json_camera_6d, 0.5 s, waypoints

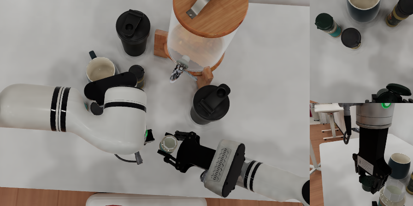R 31 98 717, -76 -20 62, 41 -89 22, 37. L -48 96 729, -2 25 97, 96 -27 9, 36. Camera 865, 3 -24 -97
{"right": {"position": [0.031, 0.098, 0.717], "rotation": [-0.504, -0.419, -0.756, 0.407, -0.887, 0.220], "gripper": 0.037}, "left": {"position": [-0.048, 0.096, 0.729], "rotation": [-0.287, -0.928, 0.236, 0.958, -0.272, 0.094], "gripper": 0.036}}

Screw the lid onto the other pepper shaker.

{"right": {"position": [0.020, 0.093, 0.718], "rotation": [-0.505, -0.421, -0.754, 0.409, -0.886, 0.220], "gripper": 0.000}, "left": {"position": [-0.020, 0.051, 0.635], "rotation": [-0.295, -0.928, 0.229, 0.955, -0.279, 0.102], "gripper": 0.000}}
